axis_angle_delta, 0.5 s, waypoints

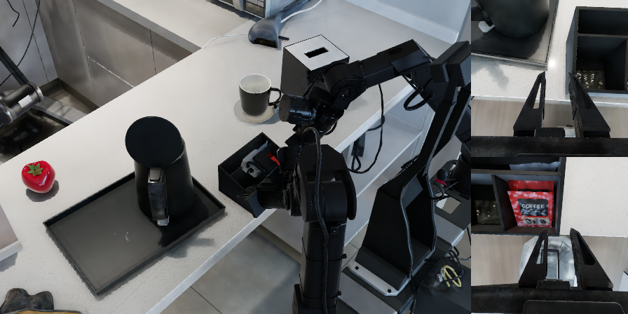R 314 7 97, 41 2 -91, 2 -100 -1, 26. L 305 186 94, 81 5 -58, 6 -100 -1, 27. Camera -207 745 972, 49 -51 -71, -72 -70 0

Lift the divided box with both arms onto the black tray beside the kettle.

right position: 0.0 -0.1 0.2; rotation: 0.97 -0.11 -0.20 0.2; gripper: 2.6
left position: -0.4 -2.4 -0.5; rotation: -0.19 0.38 -0.91 1.7; gripper: 2.6
